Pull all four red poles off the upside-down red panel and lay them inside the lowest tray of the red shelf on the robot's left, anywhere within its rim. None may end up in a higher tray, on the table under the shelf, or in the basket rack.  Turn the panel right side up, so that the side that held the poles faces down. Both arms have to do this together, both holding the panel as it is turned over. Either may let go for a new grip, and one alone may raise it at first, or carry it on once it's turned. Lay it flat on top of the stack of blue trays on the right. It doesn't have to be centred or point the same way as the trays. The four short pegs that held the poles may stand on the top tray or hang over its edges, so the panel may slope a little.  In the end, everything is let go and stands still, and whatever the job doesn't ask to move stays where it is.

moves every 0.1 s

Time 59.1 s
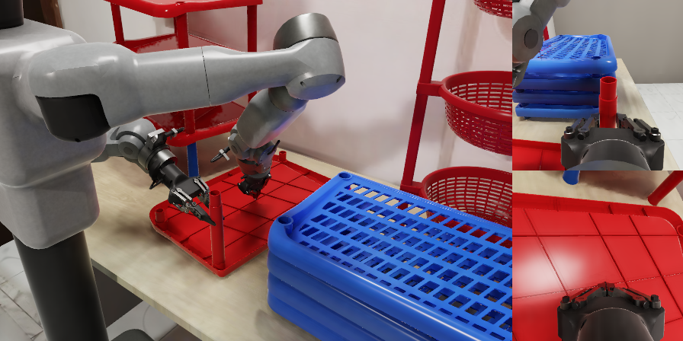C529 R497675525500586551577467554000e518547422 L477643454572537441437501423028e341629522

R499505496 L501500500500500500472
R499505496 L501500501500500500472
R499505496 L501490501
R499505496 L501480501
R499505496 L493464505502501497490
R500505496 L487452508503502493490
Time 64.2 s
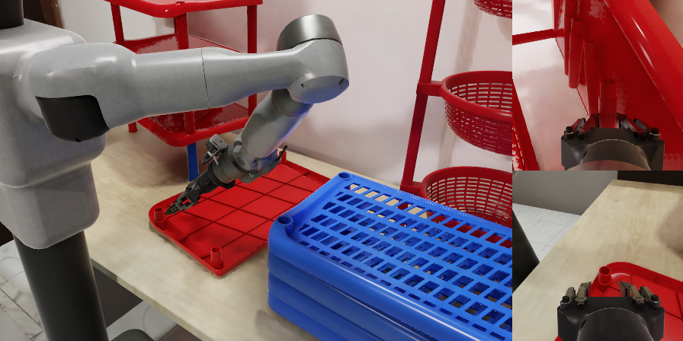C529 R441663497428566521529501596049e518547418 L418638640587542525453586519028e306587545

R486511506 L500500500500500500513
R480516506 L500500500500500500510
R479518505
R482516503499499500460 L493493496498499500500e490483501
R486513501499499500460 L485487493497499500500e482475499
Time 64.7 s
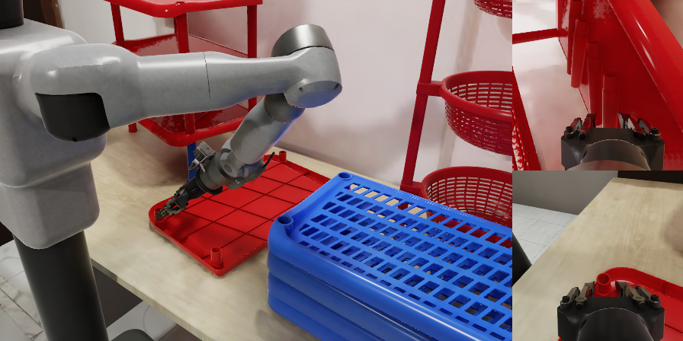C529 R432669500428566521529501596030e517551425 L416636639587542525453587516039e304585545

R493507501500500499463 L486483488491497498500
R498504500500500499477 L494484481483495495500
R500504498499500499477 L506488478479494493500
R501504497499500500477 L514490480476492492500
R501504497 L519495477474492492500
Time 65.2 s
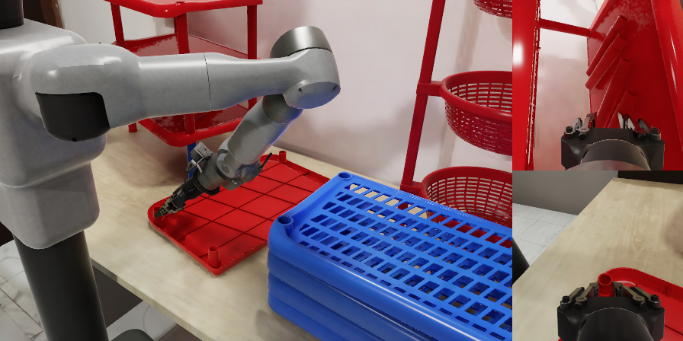C529 R431670501428566521529501596024e517552427 L417630631589540521465591477039e298578543

R501504497 L519495477473492493500
R501504497 L515497472472492494500
R501504497 L513496468472492494500
R502497498499500501490 L509499463472493496526
R502489498498500502490 L507499461472494497526
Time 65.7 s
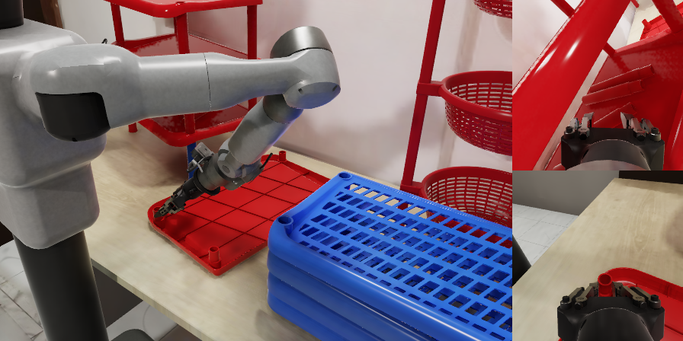C529 R431669500427565520528502596024e517552426 L423629615590540514481567428055e296575542

R504478500498501504490 L504499459471494498517
R505470502498501506490 L502499458471494498500
R506465504498501507490 L501500457471494498500
R507464505499501506490 L500501456471495499500
R508465505499501506490e502495483 L498501455470495499500
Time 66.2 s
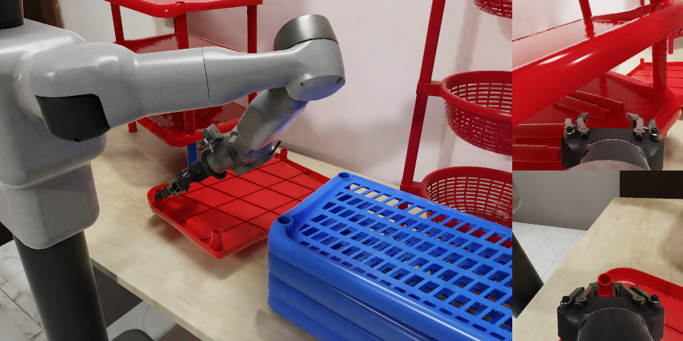C529 R433654500420558517528510596024e518547421 L424628594591541502495517402065e291567540

R508466505499501506490e502497484 L497502456470495499500
R507473506499501505490 L497505455470495500500
R506480505499501503490 L498505455470495500500
R504490503 L498506454471495500500
R502496502 L498507454470495500500
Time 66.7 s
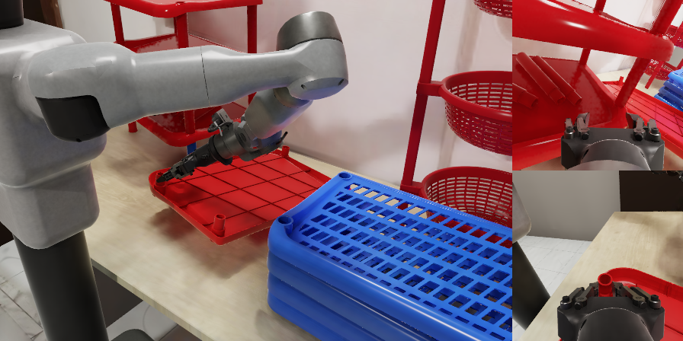C529 R435644501417553516527514595024e518545417 L423628572592537490506461408065e289560538

R501499501 L500509454470494500500
L501511455470494499500
L502514455469494499500
L504515457469493500500
L508518459470493500500
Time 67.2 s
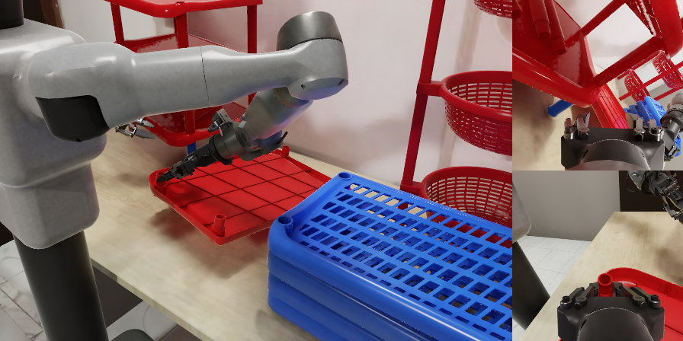C529 R435644501417553516528514595024e518545417 L425634551595528485515418445065e289562538

L510521461470493500500
L514524464470492500500
L517525466470491500500e500547486
L527525467472492500500e504560480
L536523472476492499500
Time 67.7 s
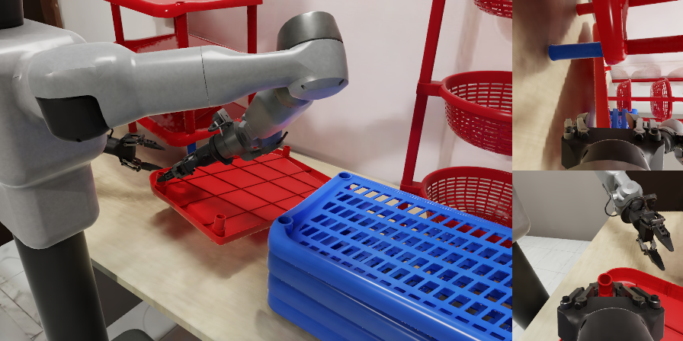C529 R436644501417553517528514595024e518545417 L436647534597520487520402499065e291584533

L544516483487495499500
L548511490497499499500
L543504497
L536505497
L526505498
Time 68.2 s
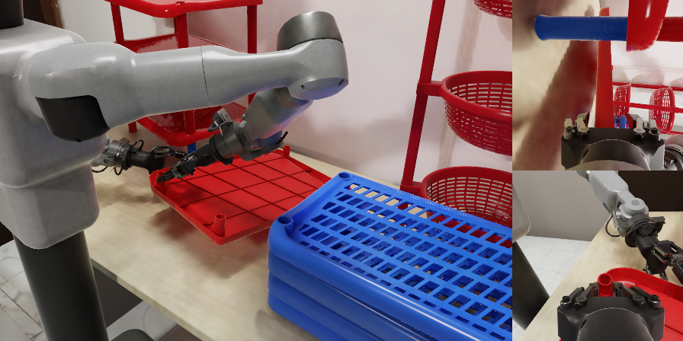C529 R436644501417553517528514595024e518545417 L457651529598518488519402506065e302606528

L519503498e514519493
L509503500e506511494
L503500502
L499501503
hold
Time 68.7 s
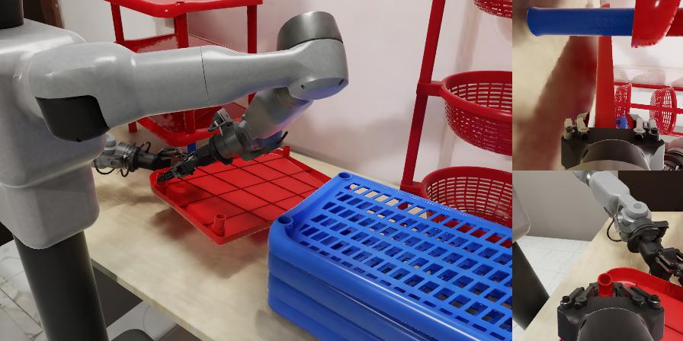C529 R435644501417553517528514595024e518545417 L460652528598518488519402506065e305610526

hold
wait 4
L500500500500500500460
L500500500500500501460
L500500500500500501460
L501497500500500499466
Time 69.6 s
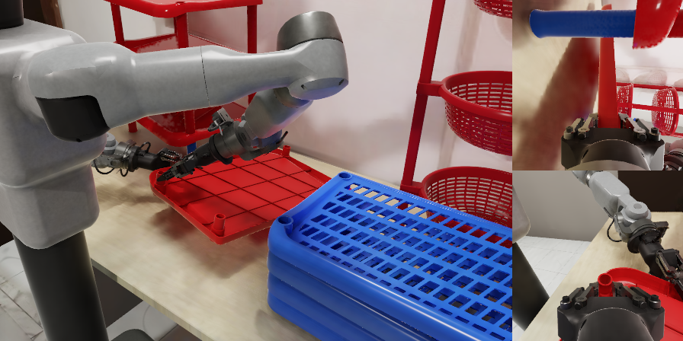C529 R435643501417553517528513595024e518545417 L460653529597519488520402505033e305610526

L501497500500500499468
L501497500499500499468
L501497500499500500468
R501493500501500500490 L501489500500500500490
R501485500 L502480499
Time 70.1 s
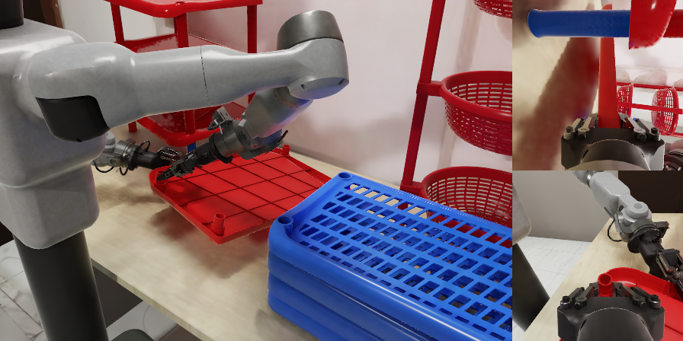C529 R435642501417553517528513595024e518545415 L460651528597520487521402506033e305609527

R501476499505501499490 L504467499505501497490
R501471498509502498490 L506457499509502496490
R503475498516504496490 L510451497516505494490
R504481498522506494490 L513448496522506492490
R505490500525508494490 L514453494525507491490e506501505
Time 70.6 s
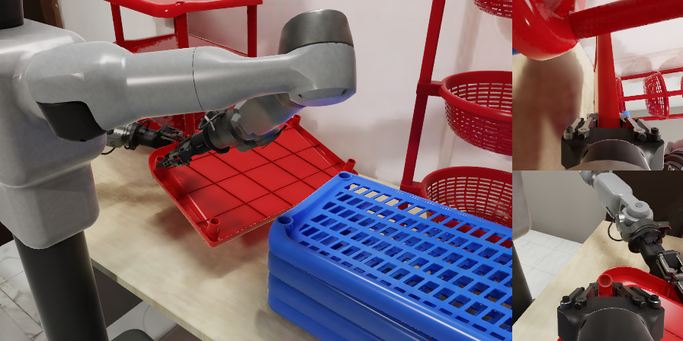C529 R437632501423553536533484593023e518543398 L463633528598517486513404477032e304604531

R506497502527508494490 L514459493526508491490e508504503
R506499505526508495490 L512462492525507491490
R506498506525507495490 L510463491524507490490
R505494508525506494490 L507459490524506490490
R505491509524506494490 L504457489525506490490
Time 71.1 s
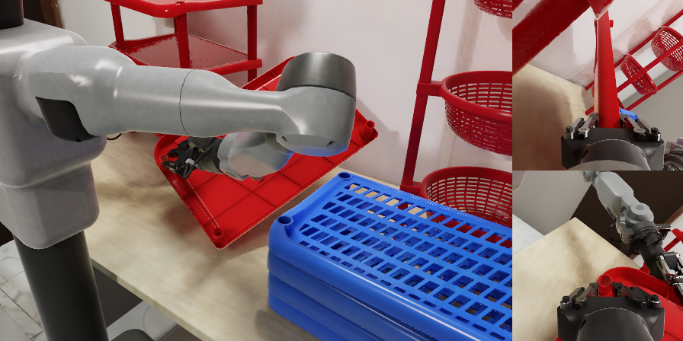C529 R439630505435537566535438570023e515551381 L468615525598510481495425434032e307603535

R505486511525505492490e495518484 L501453487525505489490
R505481512525505491490e496516490 L499450487525505488490e499494504
R505475514525504490490 L496446486525504487490e497493503
R505471516525503490490 L493443487525503486490
R505467518525503489490 L491443486525503486490
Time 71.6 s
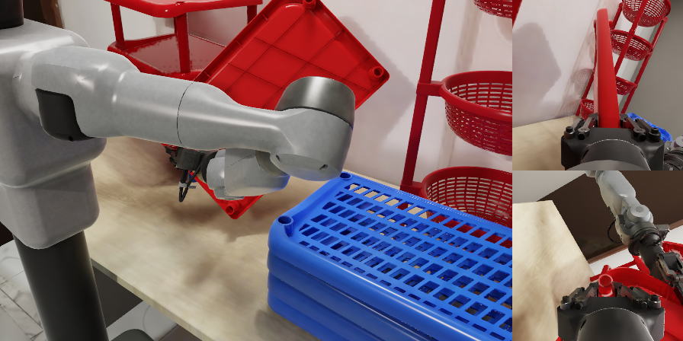C529 R441618512444514581522408531023e514558379 L466591520597499478479465409032e306598538

R506466519525503489490 L491445485525504487490
R506465520526503489490 L490449484526504487490e497491504
R506465521527503488490 L489452484526503487490e497493503
R506464522527503489490 L488456483526503487490
R506462522527503489490 L488459483527504487490
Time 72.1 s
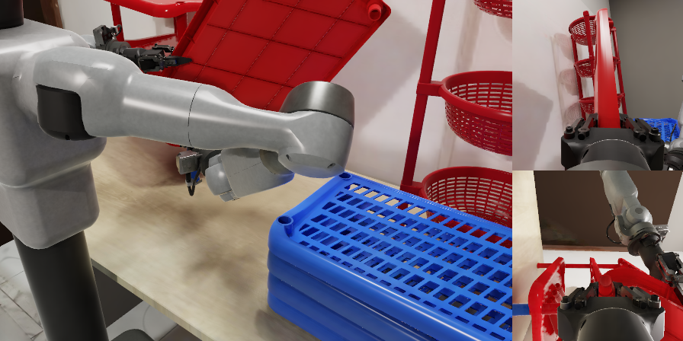C529 R443599521447485584501401483023e517562389 L461567513594489469471518406032e304592541

R506461521527504489490 L487464482527504488490
R505459520528503489490 L487467481527503489490
R505458520528503489490 L488470483527502489490
R506457520528503489490 L489473484527503488490e502496503
R507456519528502489490 L491476486527502488490e504501503
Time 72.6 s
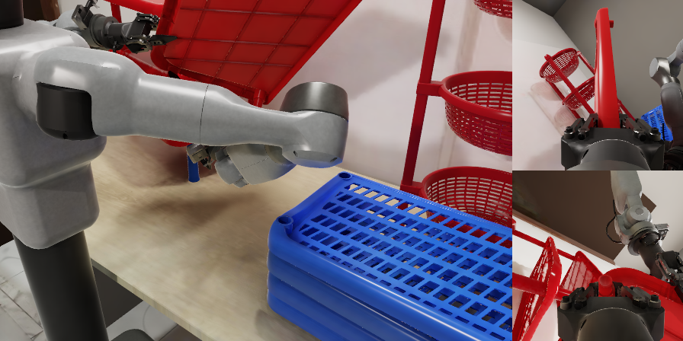C529 R444579529445457572480423439024e518567404 L455552505590487458477567429032e303586543

R508454519528501488490 L493477489526502488490
R508452519528501488490 L494479492526502488490
R509451518528502488490 L495480495526501487490
R508452516527501487490e496503530 L497481497525500487490
R507452514526501487490e495503528 L499482499524500487490e514509505
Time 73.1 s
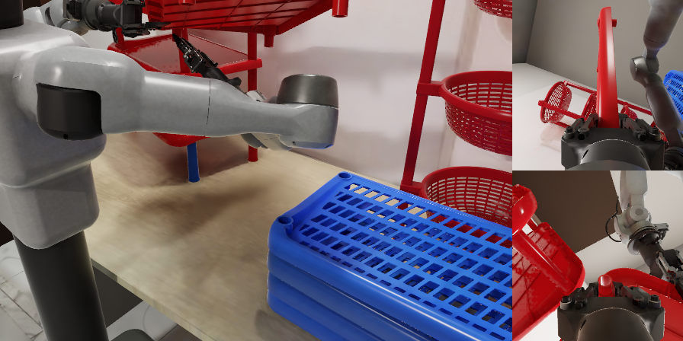C529 R448557536434442548466467412024e517568420 L452543501586490450494595470032e307586546

R507457511522501490490 L499484500520500488490e514510504
R505463509519501491490 L500486501517500490490
R503471506515501493490 L500489501512501492490
R503477504511500495490e496507512 L500491501509501494490
R501487502506500498490e497510505 L500494501504500497490
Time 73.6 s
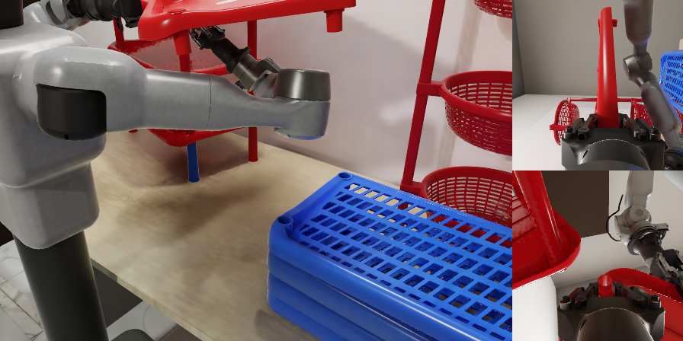C529 R449543539426441533463496407024e516568429 L452539501584492447507600496032e311589548

R501493501 L500496500
R501497500
R501497500 L500498500
R501497500 L500498500
R501497500 L500498500
R501497500 L500498500
R501497500 L500498500
R501498500 L500498500
hold
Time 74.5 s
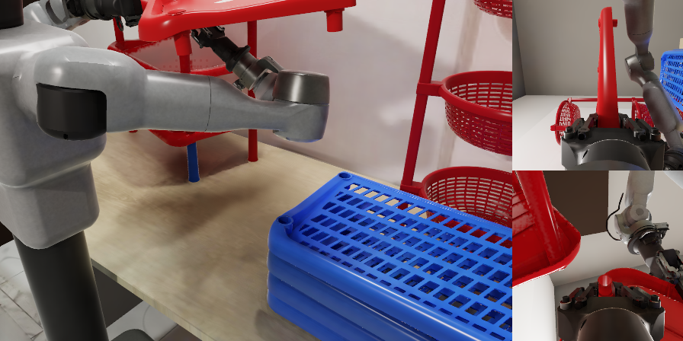C529 R449543539426441532463497407024e515569429 L452538501584491447508600496032e312589548

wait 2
R500499500500500500519
R500499500500500500519
R500500500500500500516
R499504501499500499505
R498504501
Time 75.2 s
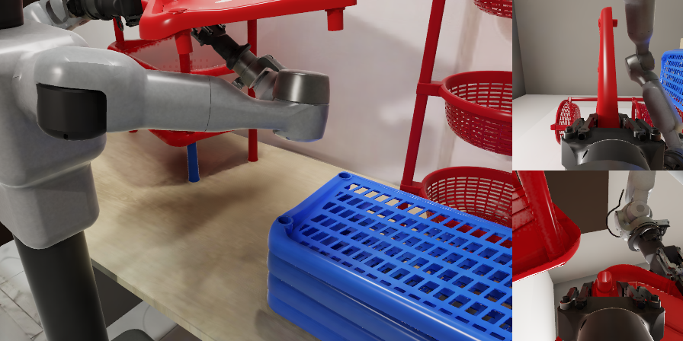C529 R450541539427440531462498407041e516569428 L452538502585491447508600496032e312589548

R498505501
R498505500
R503514497498500500500 L501500499
R507522494496501500500 L501501498
R513535485490504502500 L504505496
R517542477485507503500e506513445 L508509493
R521548468480509504500e505508426 L510513489499499500490
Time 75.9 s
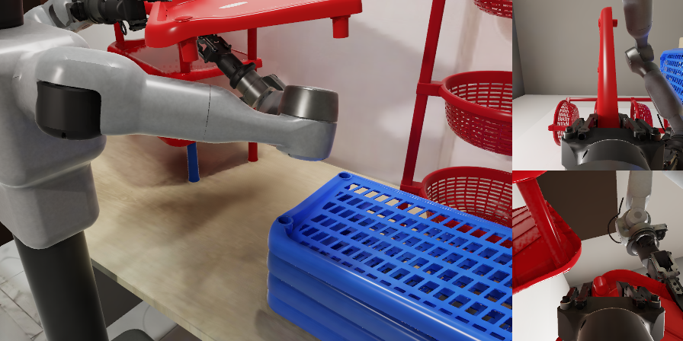C529 R455553532432442545457483412041e517571414 L455541500585491448508600496032e314592548

R523546463477511506500 L511514487
R521545460475512506500 L511515485500500501490
R519543459474512506500 L512515485
R518540458474512507522 L513515486
R518539458474513507522 L513516485500499501490
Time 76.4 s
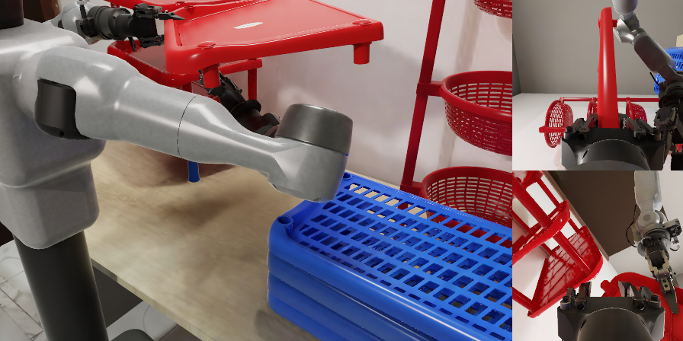C529 R466572515451463579445443439054e511564374 L462549494586492449507600496032e322599547

R517538456475513507515 L514517484
R517536453476514508500 L515520481
R516535449479515510500 L518524478500500501490
R515533446481516510500 L521526477500499501490
R513531442484517511500 L525531474500499501490e530530484
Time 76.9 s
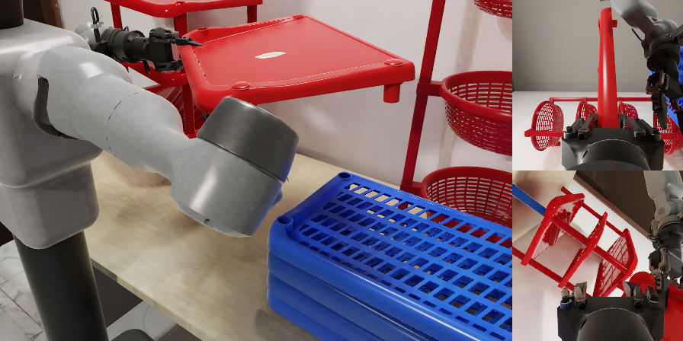C529 R474588492478489597446418478063e488550342 L472561484587494451506600498032e333608544

R512526439487518512500 L528535471500499502490e531532480
R508523437492518513500 L531539468500498502490
R505517435497519513500 L533541466500498502490
R503516435501520513500 L533543464500499502490
R502513437503520513500 L534543465500499502490
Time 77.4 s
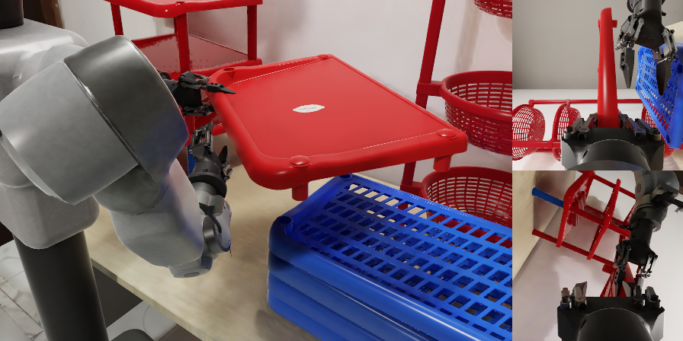C529 R478594461512490599462408495063e463533329 L489582468589497455503600499032e349622533

R503514439503521514500 L533541467500498502490
R507515439503523513500 L531538469e524520471
R510516443503525513500e450501486 L526533473500499501490e520516474
R513515448503526513500e435505484 L523529477500498502490
R519511452504528511500 L519522482
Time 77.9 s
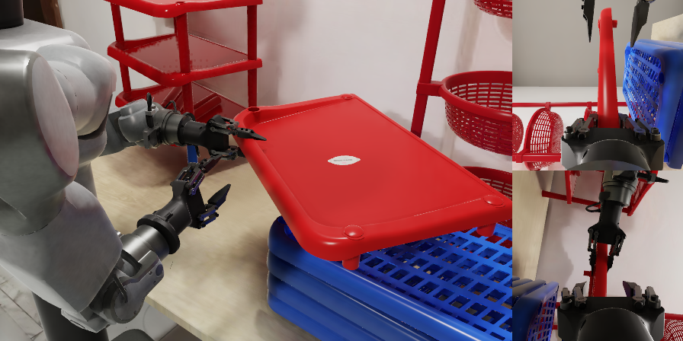C529 R485599432555490583482402500063e443530325 L503600455591500458500600500032e360630521

R521513456503528511500 L515516484
R522512463503526511500e439506497 L512513488
R523510468503525511500e436507501 L510511490500499500490
R526506474502522508500 L508508491e510498501
R525505483502518506500 L507505492e510497504
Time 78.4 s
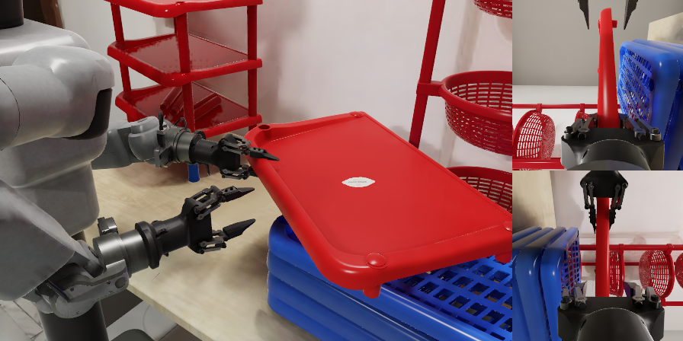C529 R499606414586501551500400501063e419534324 L509608450591501459499600500032e365631517

R520503495502510504500e476516500 L504501495
R516500504502504502500e480516501 L502498497
R509498503 L500496498
R502498503 L500495498
R499500502 L500495499
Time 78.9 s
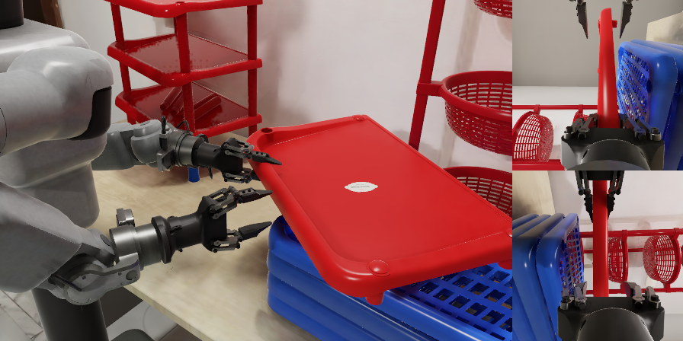C529 R505606413589502545502400500063e413539324 L510609449591501459499600500032e366631518

R498501502 L500495499
R498501502 L499495499
R498501502 L499494499
R497501502 L499495499
R497501502 L499495499
R498501502 L499496499
R498501502 L499496499
R497502502 L500497499
R497502502 L500497499
R498501502 L500497499
R498501502 L500497499
R498501502 L500498499
R498501502 L499498500
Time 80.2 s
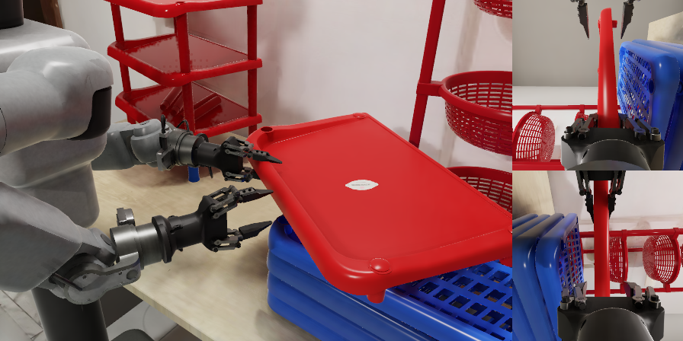C529 R505606414589502545502400499063e413539324 L510608449591500459500600500032e366631518

R498501502 L499499500
R497502502
R498501501
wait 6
R511501505500499499500
R522502509500497497500
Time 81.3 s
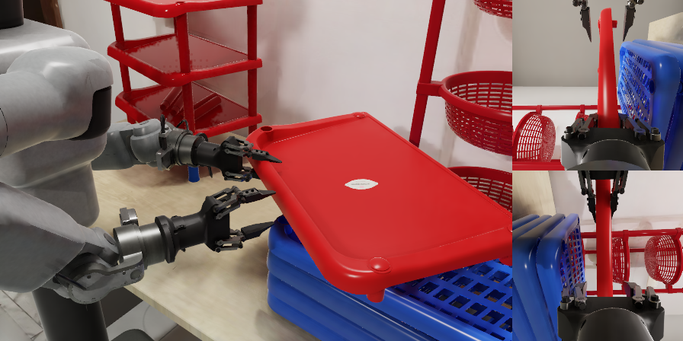C529 R507607415589502546502400500063e414541323 L510608449591500459500600500032e366631518

R530500514500496496500
R533500516500497497500e507532496
R526497515501498498500e501529498 Le504495508
R520494510 Le505494510
R511497505500500499460
